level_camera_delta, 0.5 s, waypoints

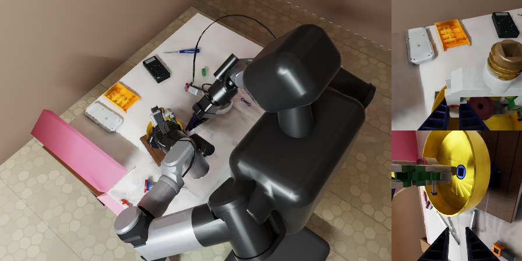R -34 1030 609, -69 63 -36, 47 76 44, 21. L -154 994 596, -49 49 72, 82 0 57, 13. Camera 1153, -1 86 50, 100 1 0

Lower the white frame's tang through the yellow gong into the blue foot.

R500500500500500500499 L499511498499499500487
